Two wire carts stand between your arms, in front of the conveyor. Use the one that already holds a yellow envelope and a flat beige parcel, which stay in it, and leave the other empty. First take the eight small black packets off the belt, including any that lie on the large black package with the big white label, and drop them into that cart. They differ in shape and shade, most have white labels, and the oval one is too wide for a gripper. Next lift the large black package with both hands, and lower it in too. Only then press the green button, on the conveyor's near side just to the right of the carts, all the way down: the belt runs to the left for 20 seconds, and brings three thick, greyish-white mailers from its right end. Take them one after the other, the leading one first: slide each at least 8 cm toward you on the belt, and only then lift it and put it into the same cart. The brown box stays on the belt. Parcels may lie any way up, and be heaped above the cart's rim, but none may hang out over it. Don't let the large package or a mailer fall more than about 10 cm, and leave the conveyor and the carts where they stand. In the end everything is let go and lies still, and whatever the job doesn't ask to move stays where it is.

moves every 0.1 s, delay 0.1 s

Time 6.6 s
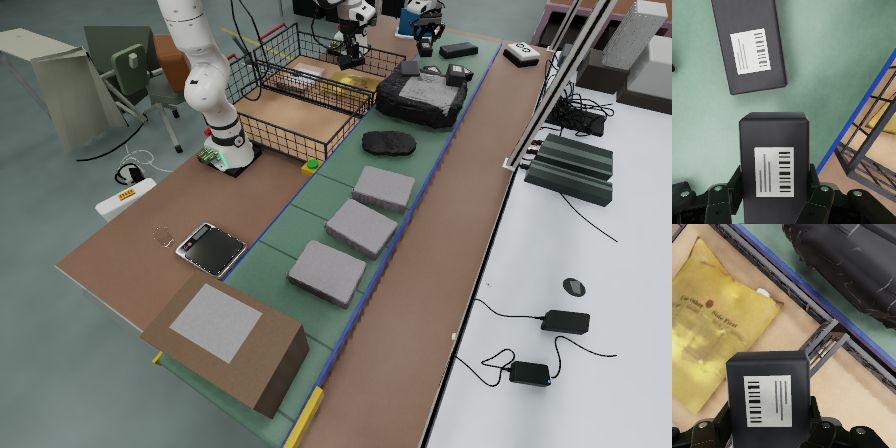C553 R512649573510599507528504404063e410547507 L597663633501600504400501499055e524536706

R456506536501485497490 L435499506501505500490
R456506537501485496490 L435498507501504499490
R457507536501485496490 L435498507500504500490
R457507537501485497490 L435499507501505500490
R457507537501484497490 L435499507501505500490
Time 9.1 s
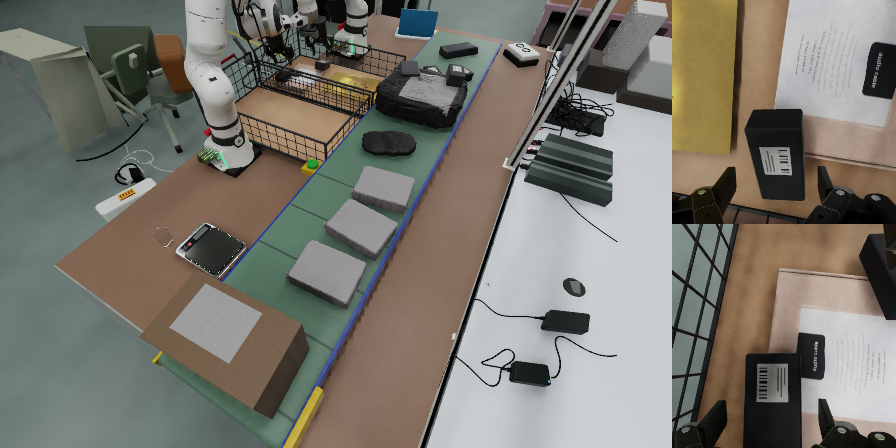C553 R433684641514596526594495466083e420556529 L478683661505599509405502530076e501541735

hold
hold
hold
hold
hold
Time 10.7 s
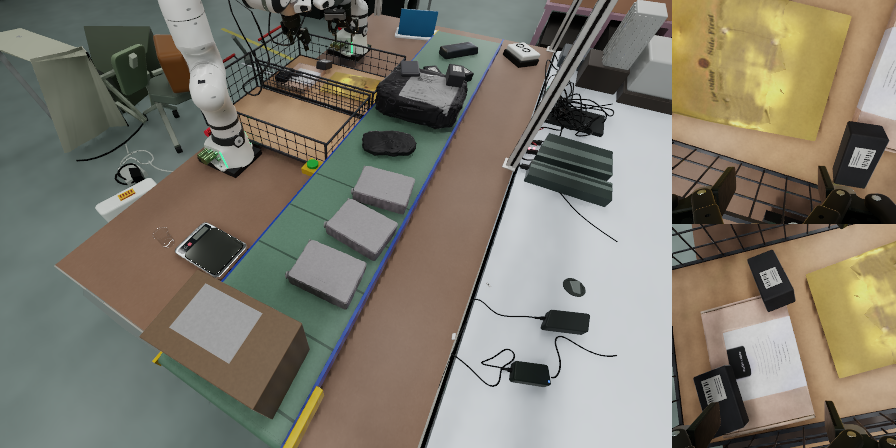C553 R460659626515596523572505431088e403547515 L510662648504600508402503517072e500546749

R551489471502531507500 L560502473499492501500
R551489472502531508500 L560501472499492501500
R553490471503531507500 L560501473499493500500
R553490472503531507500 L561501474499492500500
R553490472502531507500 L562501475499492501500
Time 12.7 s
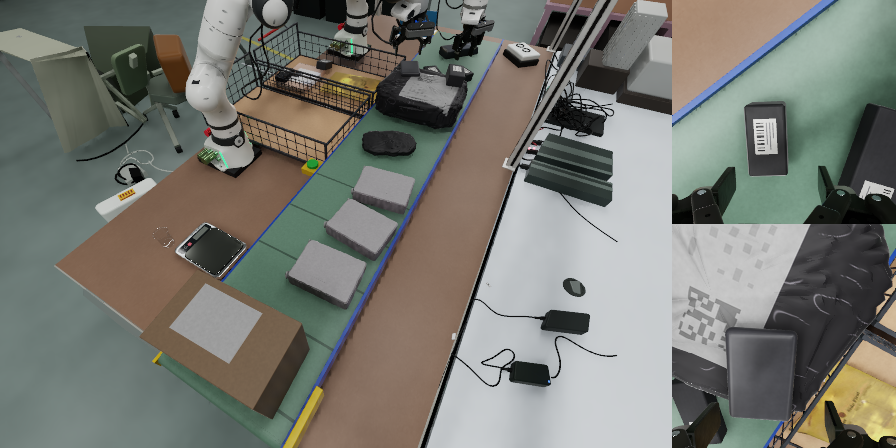C553 R569640562501598518400501501088e451570507 L640663604500600500410500455073e564551685

R509498498500506501500 L509502496
R503500500 L502503498
L499504500
L500503500
L500503501
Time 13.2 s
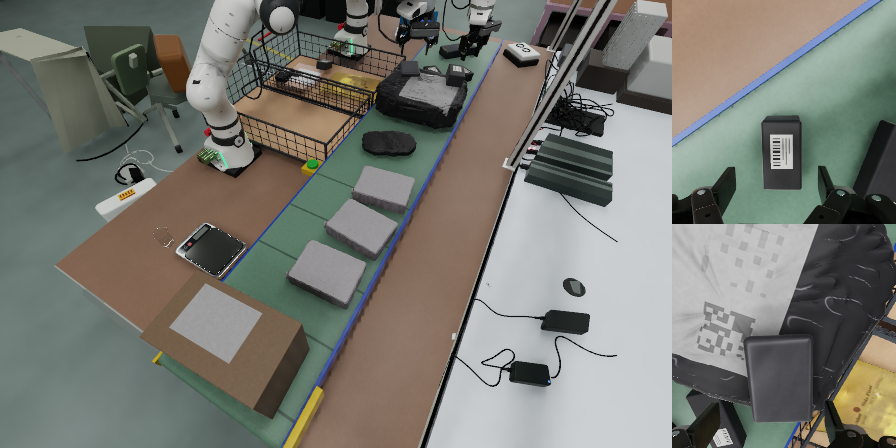C553 R573639560501598518400500509088e455574508 L644662603500600500411500454073e567554683

L500503500
L500503500
hold
hold
hold
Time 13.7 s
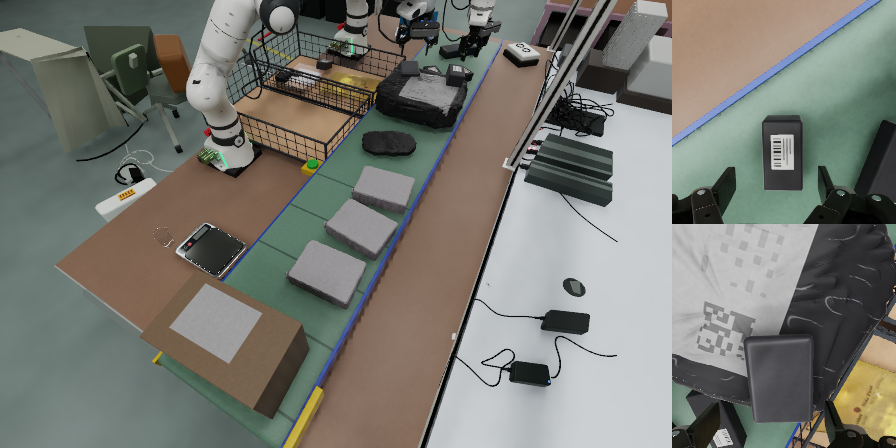C553 R573639560501598518400500509088e455574508 L644663603500600500411500454073e568555683

hold
R500506501500499500500 L500507500
R500511501 L499513500
R501520501500497500500 L499522499
R501524501500497500500 L499525499
R501524502 L499525500
R501520503 L500523500
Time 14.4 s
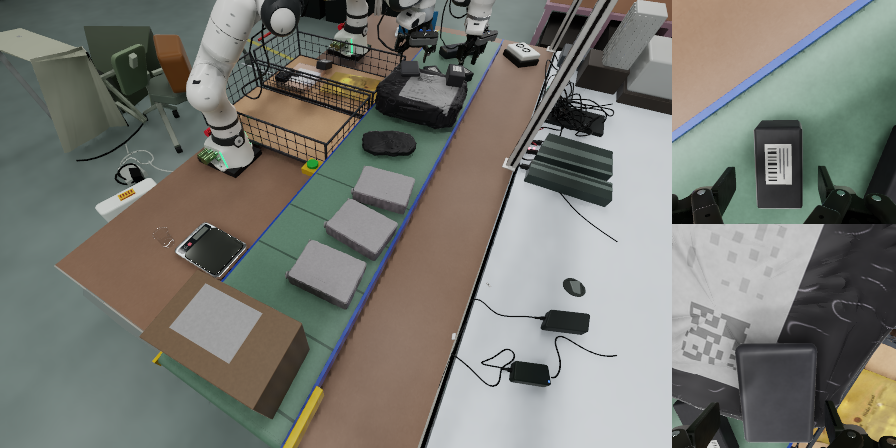C553 R573647561501598517400499506088e456575508 L643672602500600500411500454073e570557681

R500514503 L501517500
R501512502 L500514500
R501507501 L500507500
R501504500 L500503500
R501501500500499500460 L500500500500500500460
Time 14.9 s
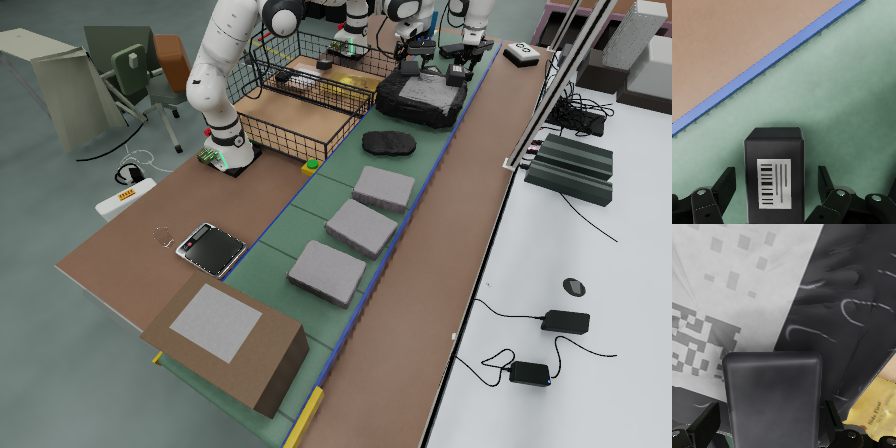C553 R573654562501598518400500506088e457576508 L643680602500600500411500454073e572560680

R501501500500499500460 L500500500500500500460
R501501500500500500460 L500501500500500500460
R501502500500500500460 L500501500500500500460
R500502500500500500460 L500501500500500500460
R500503500500500500460 L500501500500500500460
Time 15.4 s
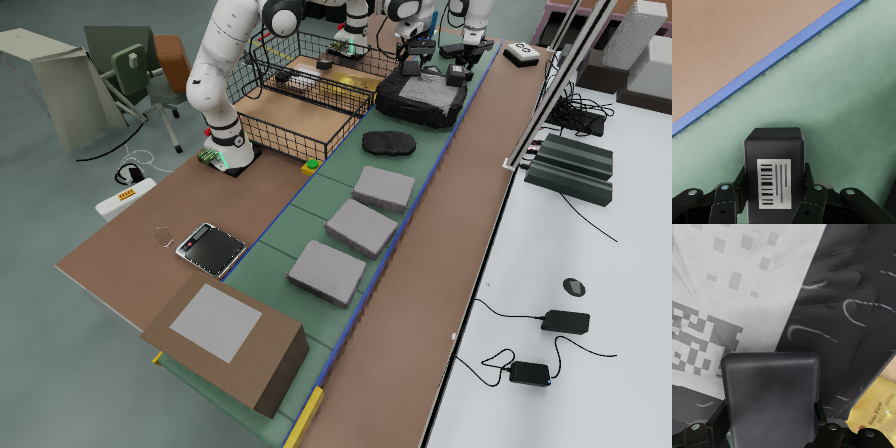C553 R573653562501598518400500506070e457576508 L643680602500600500411500454047e572560680

R500503500500500500460 L500501500500500500460
R500503500500500500460 L500501500500500500460
R500502500
R500502500
R500502500
R500502500
R499493499 L500492500
R499484498 L500482500
R492474500500499500490 L497465501
R484470504 L493453502
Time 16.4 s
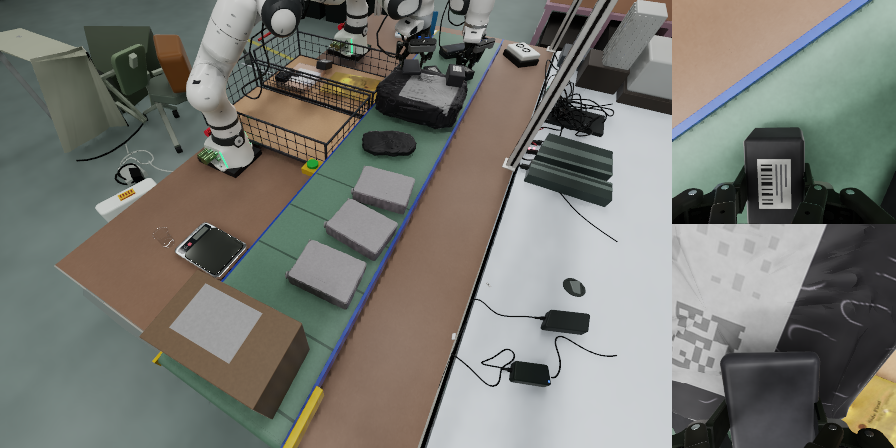C553 R573650561501598518400500505070e455574508 L644676602501600500411501454047e570558681

R469484515499496500490 L477463505501502501490
R458498523499494499490 L464479507501504501490
R449507531500493497490 L446494509501506501490
R447506532500493497490 L439496510500507500490
R445506531500493497490 L433497512501508500490
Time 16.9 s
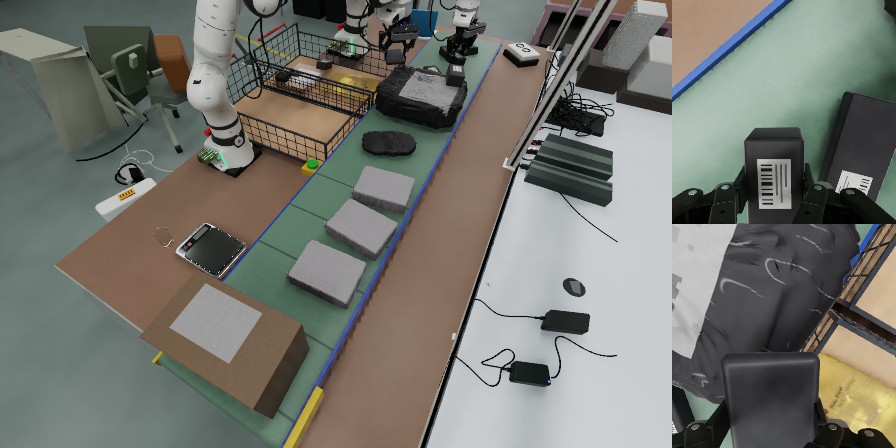C553 R554646572501599517400502496070e443562509 L627664605500600502408501460047e558548686

R446506533500493497490 L434498512501508499490
R447507532500493497490 L436498512501507500490
R446506532500492497490 L436498511500507500490
R447506533500493497490 L435498512501508500490
R447506532500493497490 L436497512501508500490
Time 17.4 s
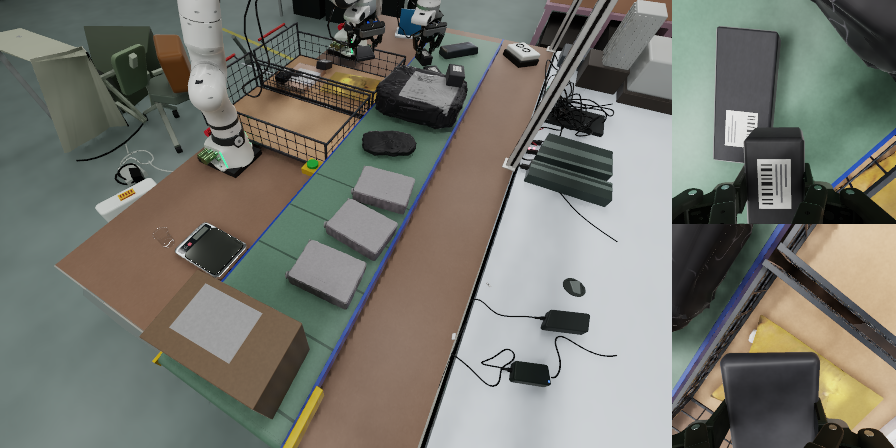C553 R525650590503599516402506482070e426553511 L593664610501600504403502475047e538539694

R447506533500493498490 L435498512501508500490
R447506532500493498490 L437498511500507500490
R447506532500492497490 L436499512501507500490
R447506533500492497490 L436498511501508500490
R448506533499493497490 L436498512501508500490
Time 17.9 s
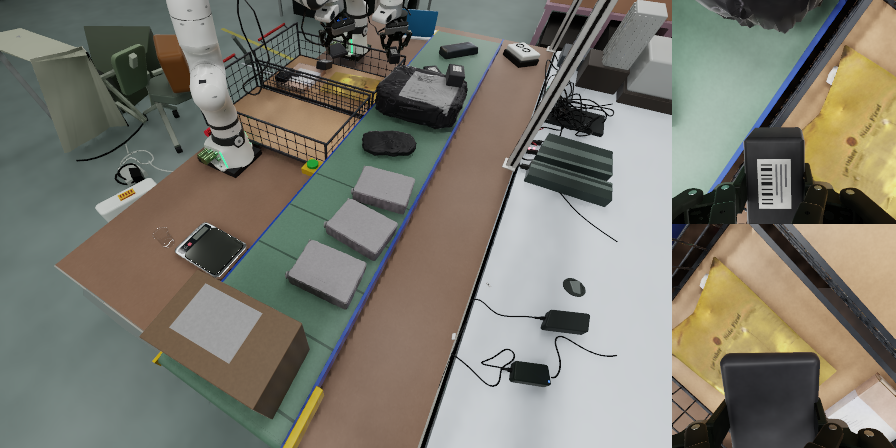C553 R496655607505599516406510468070e415549513 L559663615502600506401502490047e519536704

R449506532499493497490 L436498512501507500490
R449506533500493497490 L437498513502507500490
R448506532500493497490 L436498513502507500490
R448506533500493497490 L438498519501507500490
R448506534499493497490 L441499524501507500490
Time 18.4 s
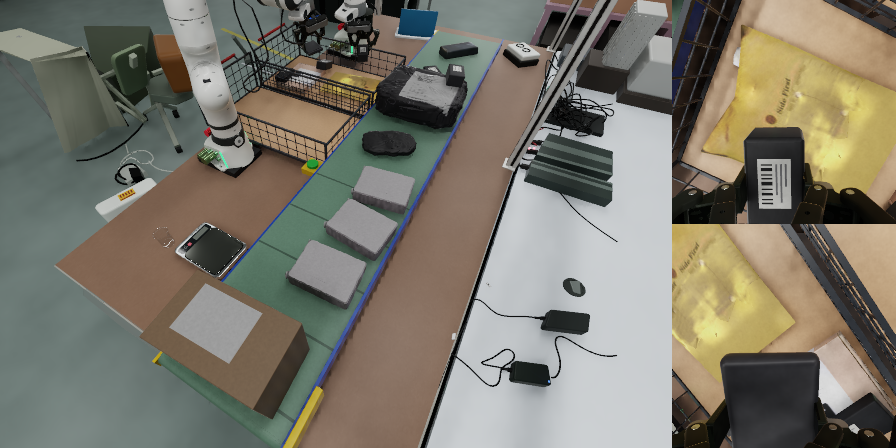C553 R468659625507598516412514455070e409548516 L524663621503600509400502505047e508537716

R449509534500493498490 L445499533501507500490
R450511534500493498490 L448499538502507500490
R458520530500494498490 L454499547501507500490
R464527527500496498490 L459499551501508500490
R475535521 L466499555501508500490
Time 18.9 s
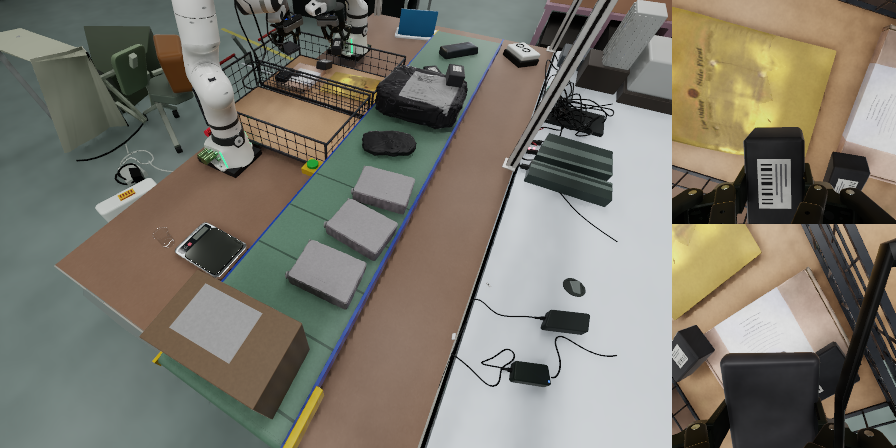C553 R441667640508598516419516444070e411551524 L497663640505599510402502520047e504540735

R482537516 L470499557501507500490
R491528511 L472501558501507500490
R496518509 L471504559501507500490
R501504505500500499520 L473517549501505500490
R500498503500500499520e492499503 L475528539501503500490
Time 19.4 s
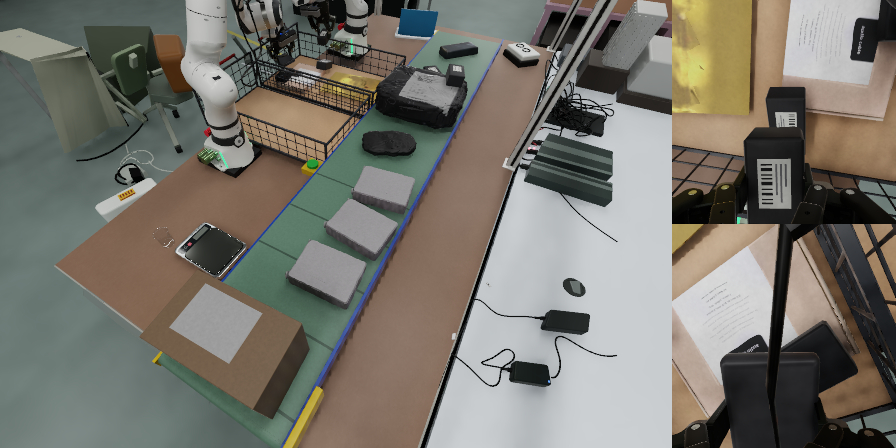C553 R433682646508598517419516443070e418557533 L481665670507599512406503534047e511548758

R501495503500500499520e490497502 L481540523
R499496502500499500513 L483543514
L489534506
R502500500 L492524503e483494479
L496508500500500500526e491501498
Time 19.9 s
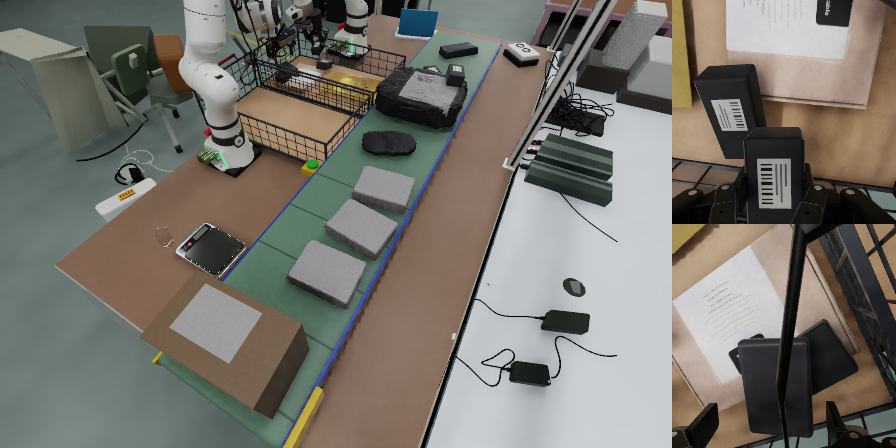C553 R434682646509598516419517443090e416557534 L473682680507599513407502536047e509544750

L498501501500500500526
Re494499502 L500497500500500501526
Re494499502 L501499501500500500518
L501500501500500500508
hold
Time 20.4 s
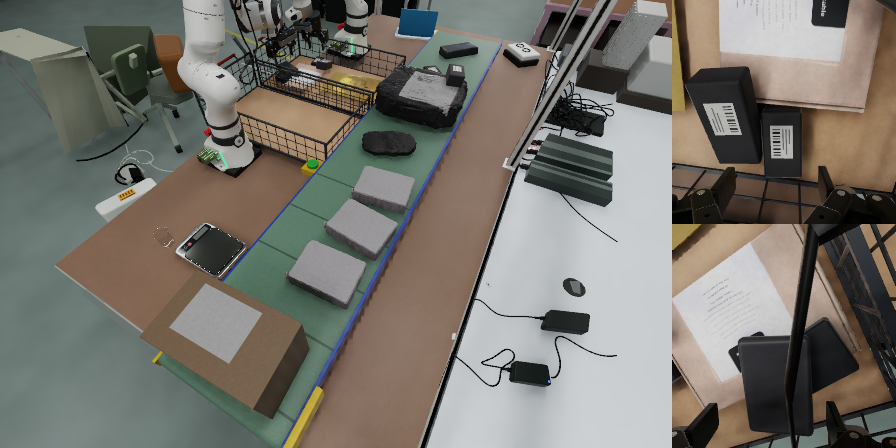C553 R433682646508598517420517443090e415557535 L472683680507599512407502536073e507544749

R502500499
hold
hold
hold
hold
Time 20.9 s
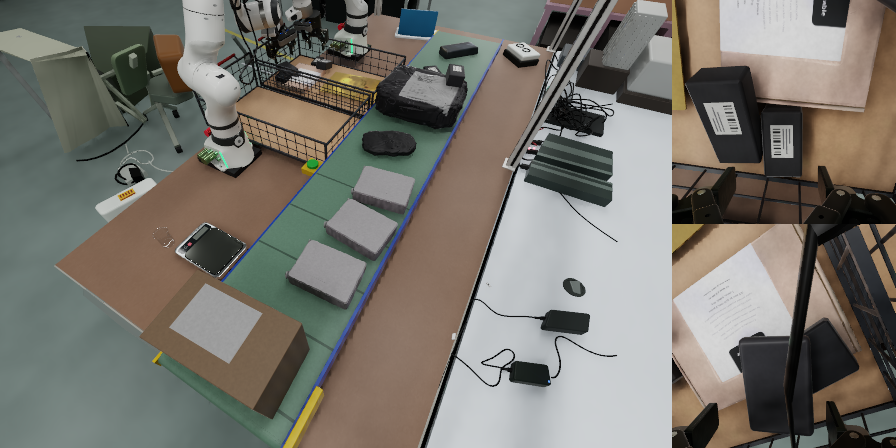C553 R433682646509598516420517443090e415556534 L472683680507599512407502536072e507544750

hold
hold
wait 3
R502491496 L502492498
R504482493 L505484496
R509466483 L509468492
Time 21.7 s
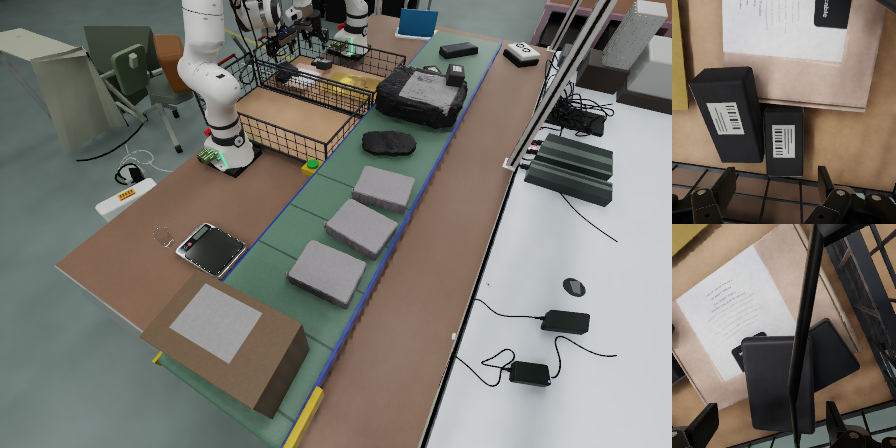C553 R434679646509598517420517443090e413555532 L472682679507599512407502536072e507545752

R512457475 L513458489
R521464460499493498500 L523455478
R527476449498485496500 L531459470499499500500
R532493443498481496460 L538473460498499501512
R533498443498480496460 L540482457498499501512
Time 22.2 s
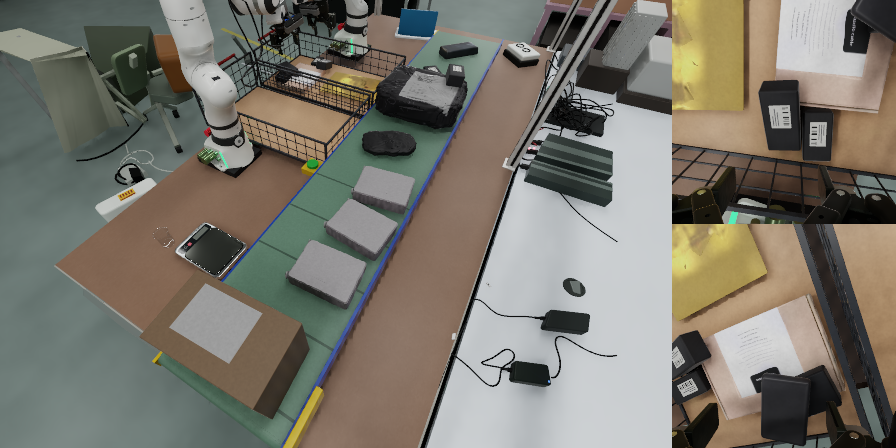C553 R445663628511598516430519431088e401547516 L483662668506599510406502535074e511551763

R532502443498479496460 L542490456498498500509
R533502442498479496460 L542490454498498501500
R533501442498479496460 L540490454498499501500
R532501443498479495460 L540490454498499501500
R532501443498479495460 L541491454498499500500
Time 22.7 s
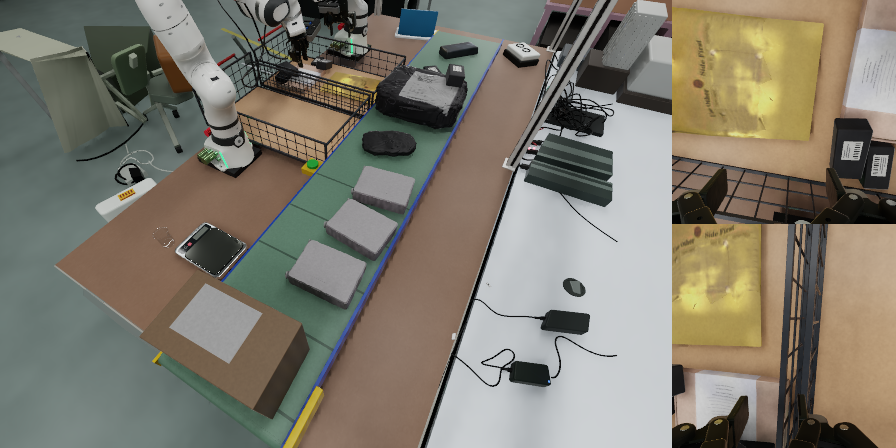C553 R463663597513598517464520409041e390545502 L505656645504600506405502532084e504546752

R533501443498480495464 L541490454498498501500
R533501443498480496474 L542490455498498501500
R533500443497479496485 L542490455497499501500
R533500443497479496494 L542491456497499500500
R534500442497479495500 L542491456498498501500
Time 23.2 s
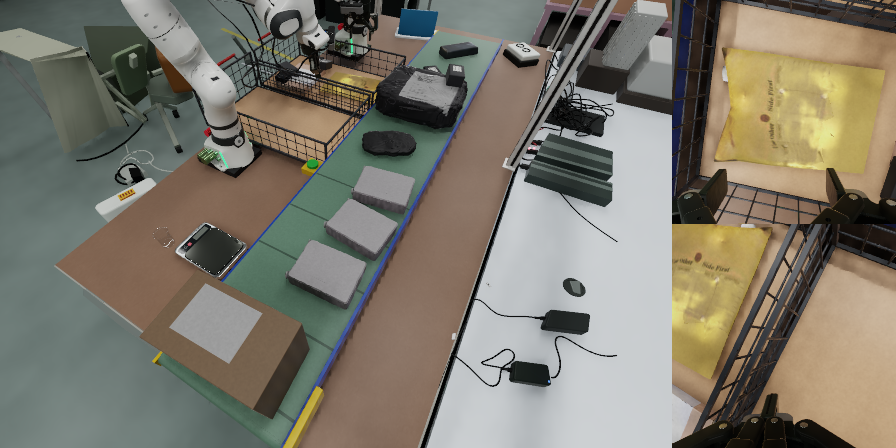C553 R481663567515597518503518402000e388545492 L527650622502600501404502529084e504539731

R533501442498479495500e503500494 L543491456498498501500
R533501442497479496500e505500497 L545491455498499501500
R533500444497479496500 L545491457498499500500
R535501444497479496500 L544491458498498501500
R535502443497479496500 L545491458497498501500
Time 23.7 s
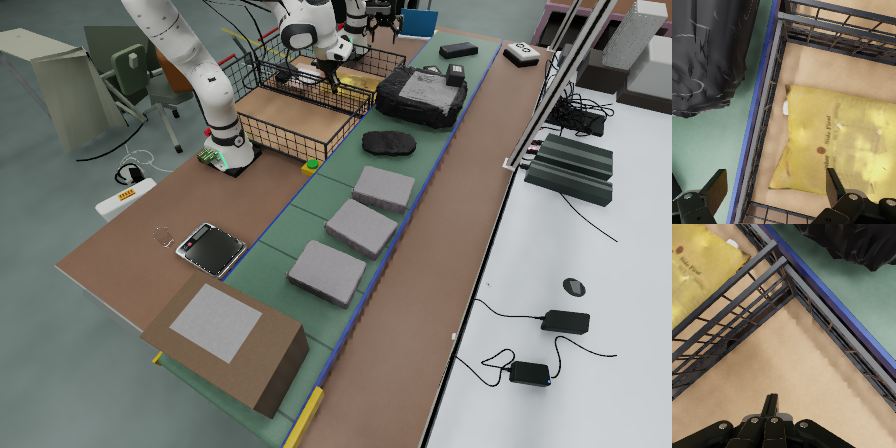C553 R499663537517596520542511410000e391545488 L550645599501600496403502526084e516536710

R535501442497479496500 L546492458498498501500
R536500443498479496500 L546492458498498500500
R535501444498479496500 L546492459498498501500
R535501444498479496500 L547491460498498501500
R535501445497479496500 L547491461498499501500
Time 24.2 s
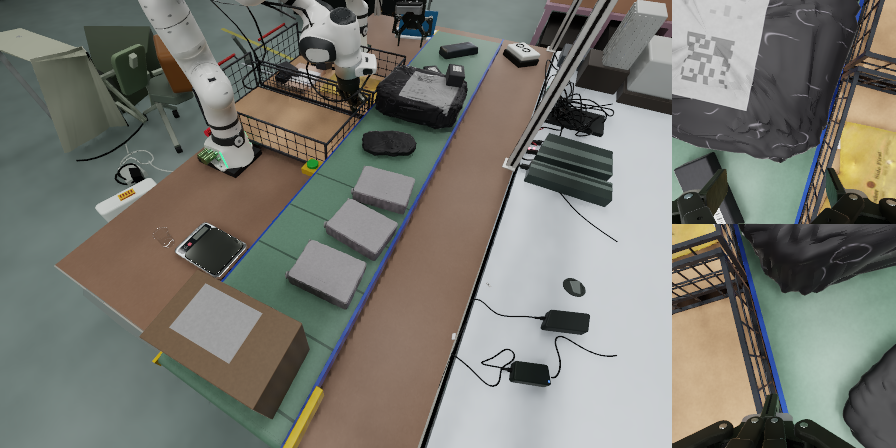C553 R517663506518596522574502433000e403546489 L574640578499600490402501522084e533539693

R535501444498479496500 L547492459498499500500
R536501444498480496500 L547493460498498501500
R536501444498480496500 L548492460499498501500
R536500444498479496500 L549491460499498501500
R532501450498480497500 L543493464499498500500
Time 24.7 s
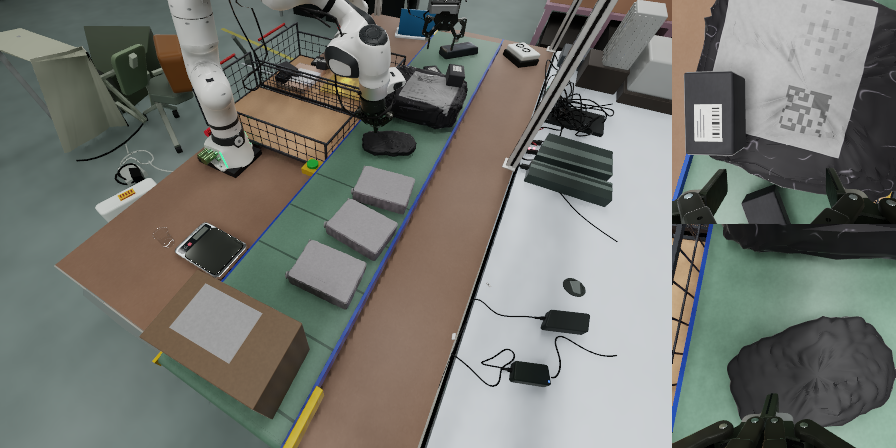C553 R535663476518595524594491466000e423551495 L598634557497599485402500519084e550549678

R529501454499482497500 L537496468499499500500
R521501469499488498500e527516490 L525497478499499500500
R514501479500492499500e517511489 L519499485
R506500493500496500500 L509501494
R502501498 L503502497
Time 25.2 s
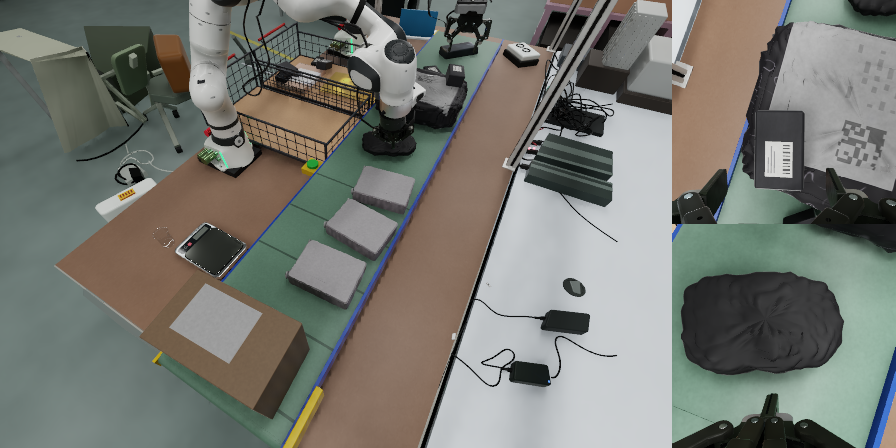C553 R546663457516595526598486490000e438558494 L612631545496598482402500517084e559561667

R500502501 L501504500
L502504500
L503504501
L502504500
L501503500
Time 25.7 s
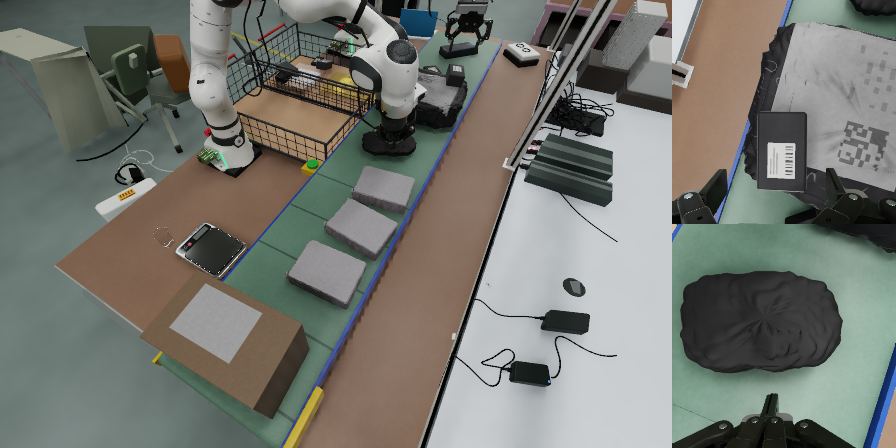C553 R546663457516595526599486490000e439559494 L613631545497598483402500517084e559562666

hold
hold
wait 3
L499508498
L499515497500501500500
L498524495500502500500
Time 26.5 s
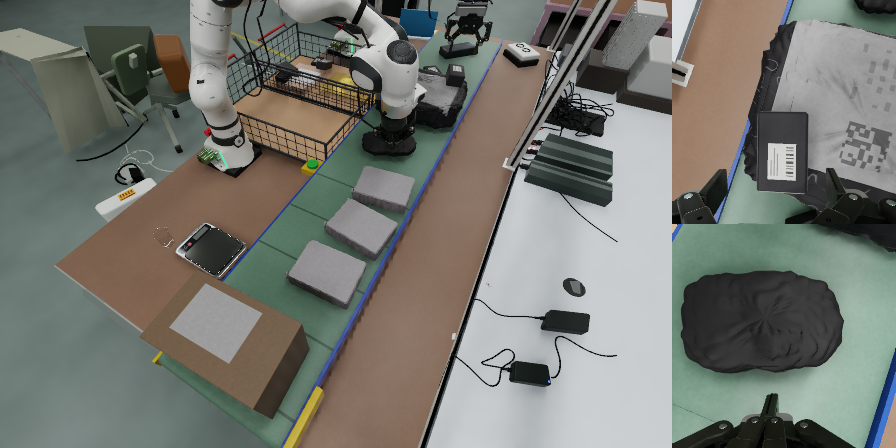C553 R546664457516595526599487490000e439559494 L612634545497599483402500517084e560562665

L499527495500503500500
L499526495
L499524495
L500518497
L500515497
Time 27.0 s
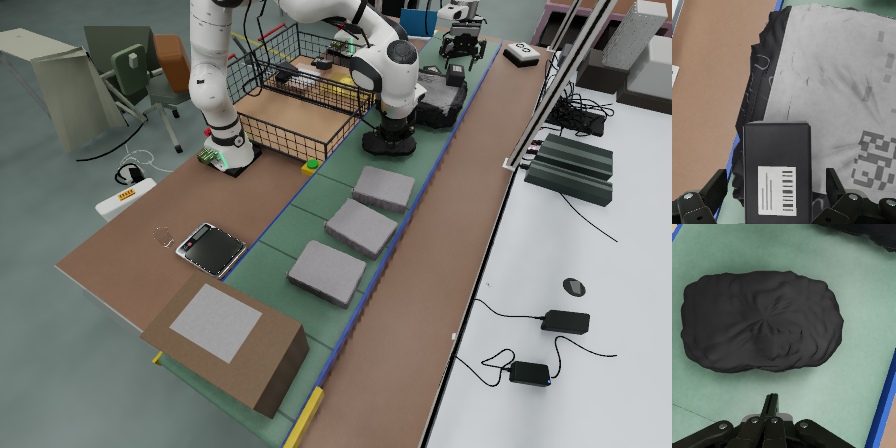C553 R546664457515595526599487490000e439559494 L612647542496599483402500520084e561566663

L500508499
L500504499
L500500501500499500460
L500500501500499500460
L500500500500500500460
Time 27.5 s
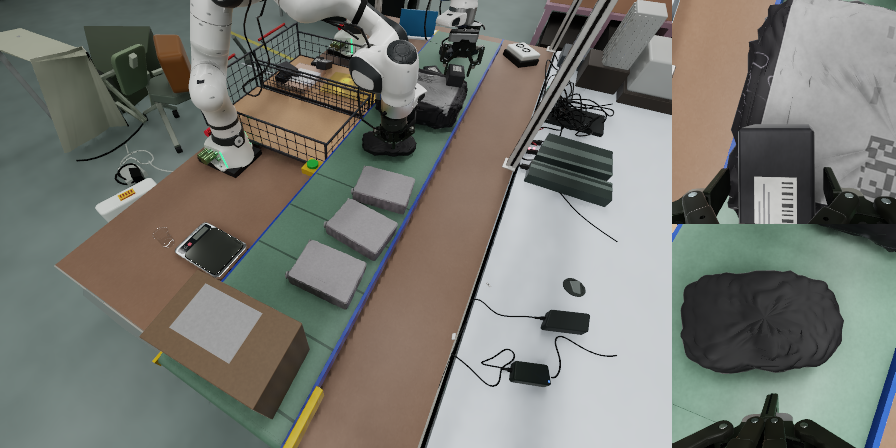C553 R546664457515595526599487490000e439559494 L612650541497599483402500520076e562567662

L500500500500500500460
L500500501500500500460
L500500501500500500460
L500500501500500500460
hold
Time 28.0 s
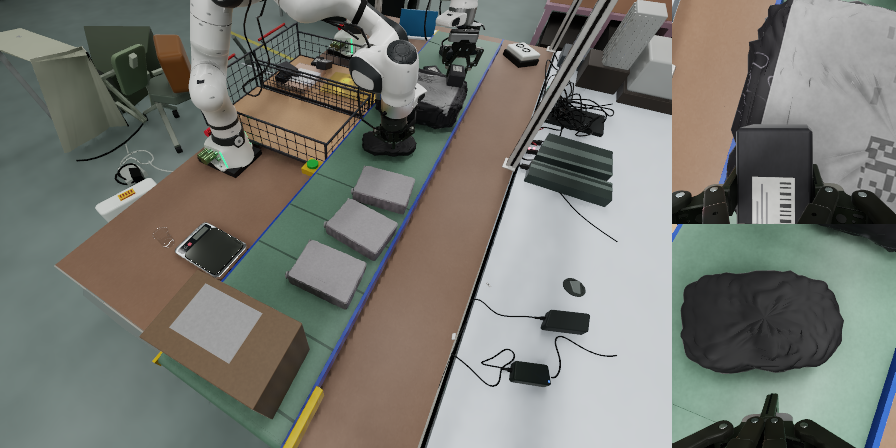C553 R546664457515595526599487490000e439559494 L612651541497599483402500519060e561567662

L500491502
L500482504
L492473511
L485472517
L469487526500502500490
L459500532500503500490
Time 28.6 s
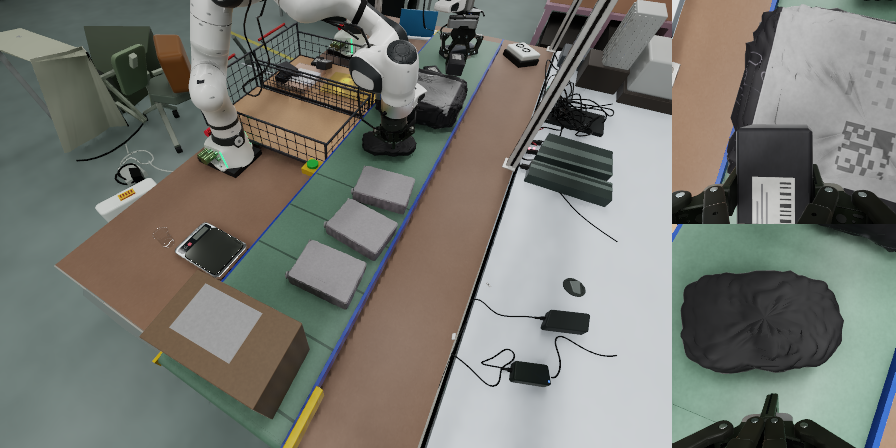C553 R546664457515595526599487490000e439559494 L608641547497599484402500520060e557559668

L449510537500504500490
L449508538500503500490
L449506539499503500490
L448507539499503500490
L448508539500503500490
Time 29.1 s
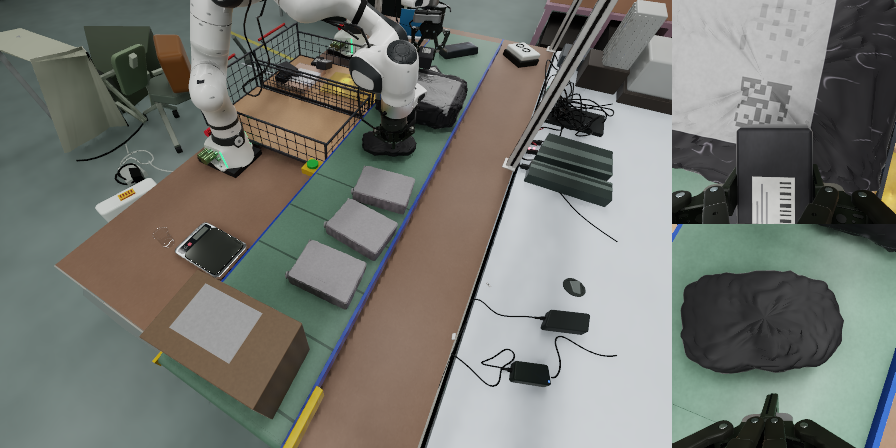C553 R546664457515595526599487490000e439559494 L582644566496599485403500526060e542544684

L448508538500503500490
L448507537500503500490
L448507538500503500490
L448507538500503500490
L448507537499503500490
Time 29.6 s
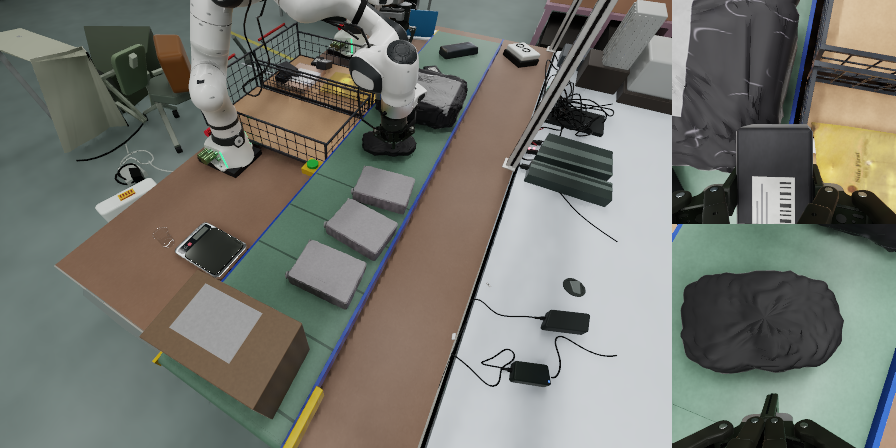C553 R546664457515595526599487490000e439559494 L555648586495599486405500531060e523536702

L449508538499503500490
L448507537500504500490
L448507537500504500490
L448507537500503500490
L448507539500502500490
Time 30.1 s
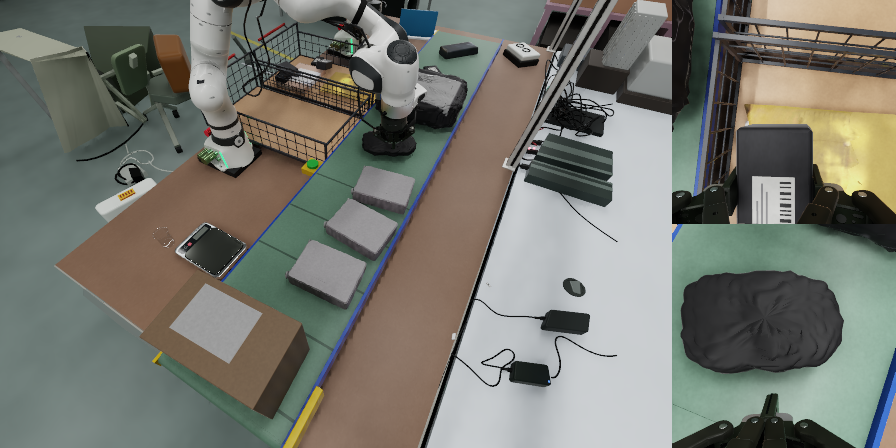C553 R546664457515595526599487490000e439559494 L528653606495599487407500537060e508537722

L448507538500503500490
L448507537500503500490
L448508538501503500490
L447508539501503500490
L447507538500503500490
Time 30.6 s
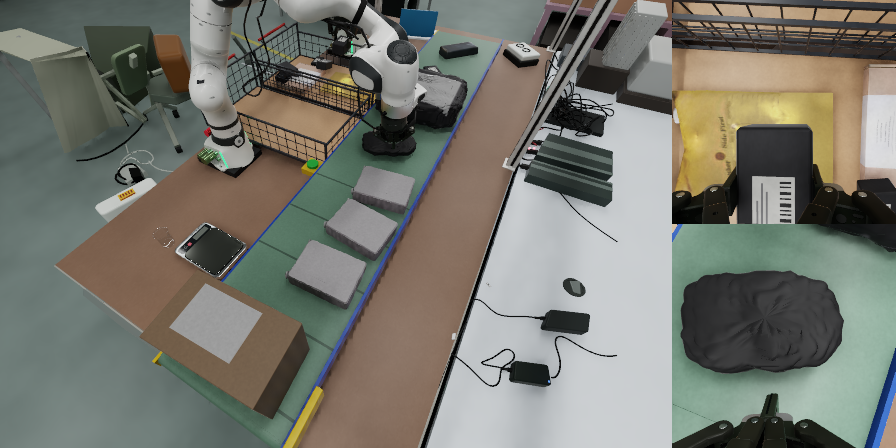C553 R546664457515595526599487490000e439559494 L501657627494599488409500542060e503542742

L448507538500503499490
L448508538500503499490
L448511537501503500490
L449515537501503500490
L457524531
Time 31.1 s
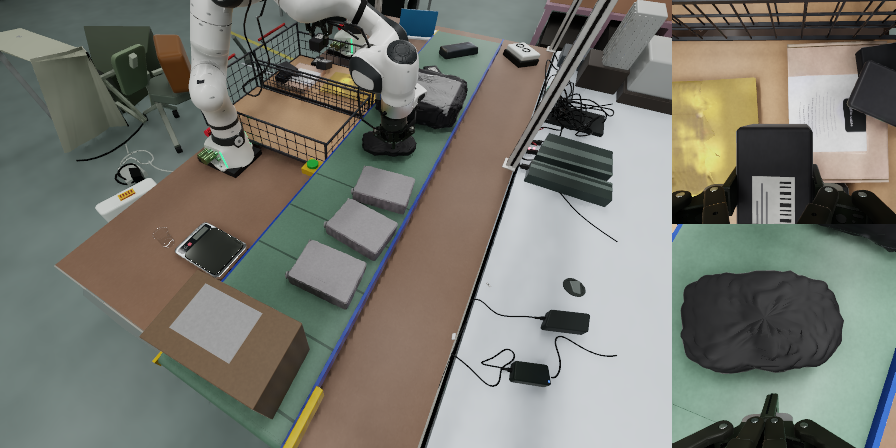C553 R546664457515595526599487490000e439559494 L474662647495599489412500547060e506547755

L463532524
L475540515
L480543511
L486533506
L490523504
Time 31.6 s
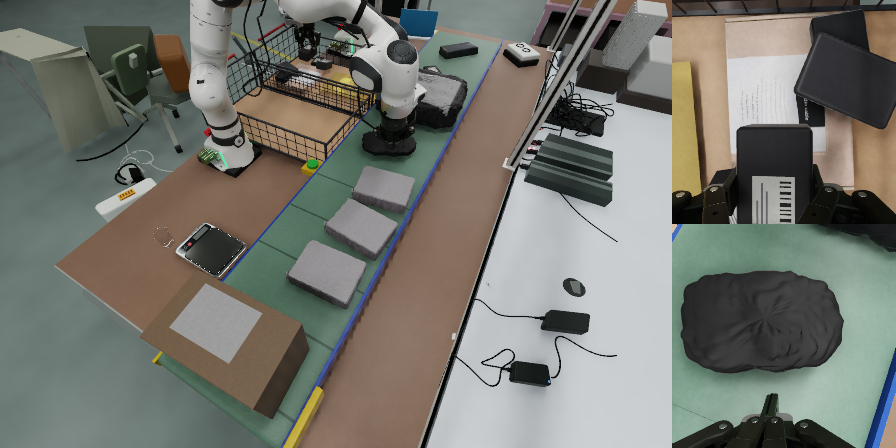C553 R546664457515595526599487490000e439559494 L460680657495599489412501548060e503543745

L494508501500501501525
L496501502500501500525
L497498501500501500525e498503507
L498499501500501500517e497503507
L497500501500500500507
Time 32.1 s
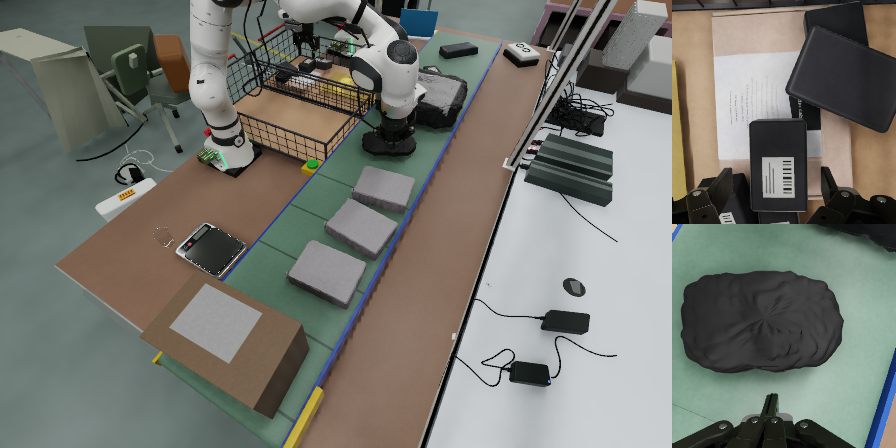C553 R546664457515595526599487490000e439559494 L459683658494599489412501548081e500542739

L498501501
L498500501
L498500501
hold
hold
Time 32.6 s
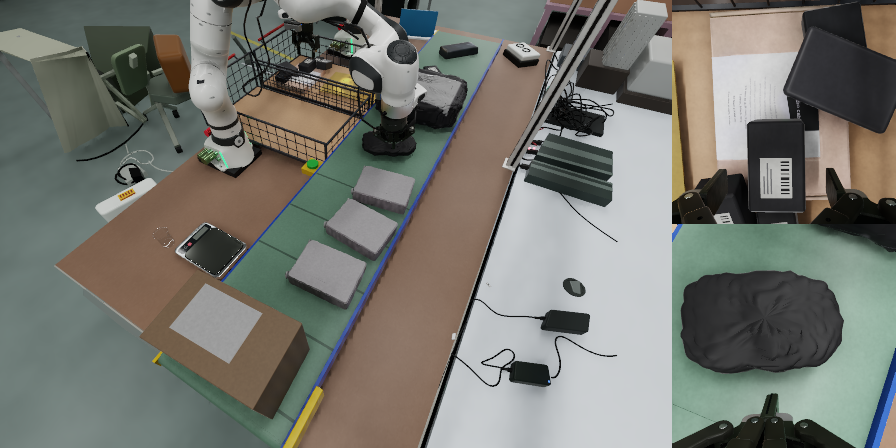C553 R546664457515595526599487490000e439559494 L459683658494599489412501548084e500543742

hold
L503491499
L506483498
L513466495
L519457494
L532458486501499500500
L542468480501497500500
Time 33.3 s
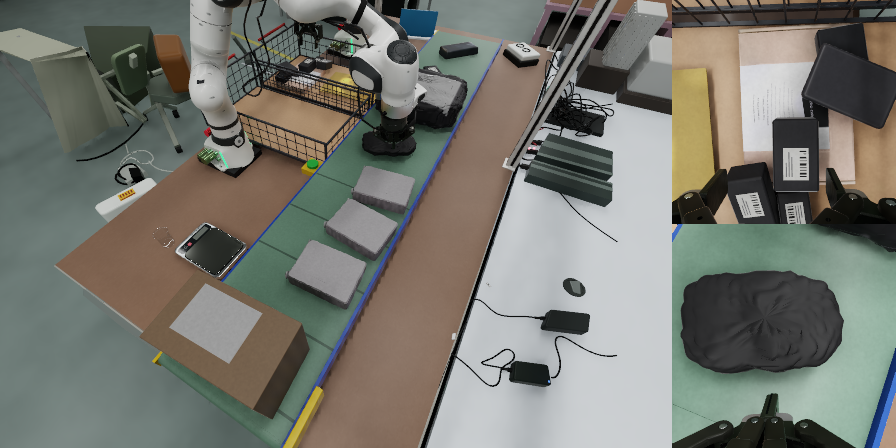C553 R546664457515595526599487490000e439559494 L464669655495599488412501548084e505547753

L549485473502495500506
L546494473502495500506
L549500472502494500505
L553500470501493500500
L557501470501493500500
